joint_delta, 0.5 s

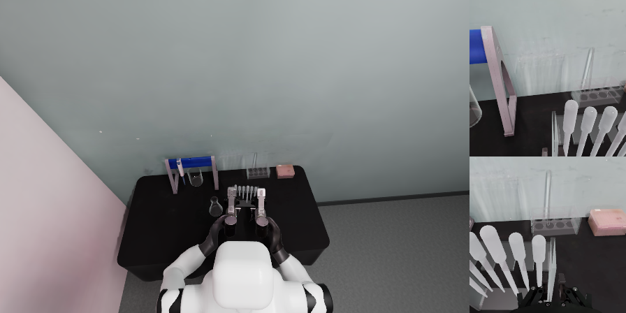R joints 11 14 -31 -107 37 36 -48, 539 -127 145, 91 -6 -42, -6 -100 1, 15. L joints -28 15 52 -98 -53 27 59, 548 27 144, 91 -5 -42, -5 -100 0, 15. Camera -70 22 1251, 64 -1 -77, -3 -100 -1

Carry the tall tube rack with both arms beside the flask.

R441501504367515568438507 L553507481366494573579507
